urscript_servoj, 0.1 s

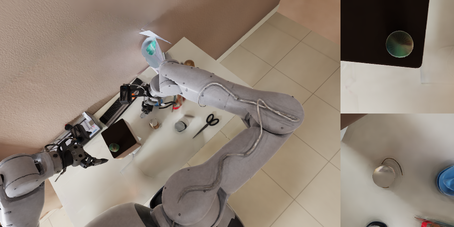R joints -23 4 27 -113 -4 -31 43, 400 -313 249, 41 52 -75, 79 -61 1, 119. L joints 30 -75 -45 -102 19 -27 -87, 363 -74 278, -2 -63 -78, -100 3 0, 121. Camera 42 -299 903, 33 -11 -94, -66 -73 -15
servoj([-0.4011, 0.0704, 0.4730, -1.9804, -0.0758, -0.5450, 0.7549]) # right
rq_move(3) # right
servoj([0.5236, -1.3104, -0.7796, -1.7867, 0.3270, -0.4695, -1.5129]) # left
rq_move(0) # left

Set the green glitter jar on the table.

servoj([-0.3987, 0.0728, 0.4743, -1.9811, -0.0779, -0.5462, 0.7540]) # right
rq_move(0) # right
servoj([0.4383, -1.3581, -0.7112, -1.7070, 0.2907, -0.4978, -1.4973]) # left
